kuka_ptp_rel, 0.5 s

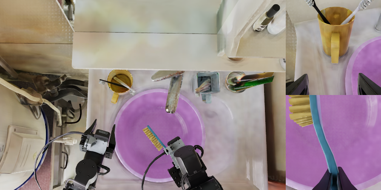R joints 27 79 47 -36 -2 -6, 265 -110 74, 32 20 -93, 55 -83 1, 7. L joints -22 85 21 45 -8 1, 367 129 109, 92 -21 -32, -25 -97 -7, 57. Camera 290 -2 1139, 17 1 -99, 1 -100 -1

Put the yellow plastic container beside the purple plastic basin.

R: PTP_REL {A1 0.01, A2 11.54, A3 -4.97, A4 16.11, A5 -0.78, A6 0.52}
R: GRIP(0.0)
L: GRIP(57.7)
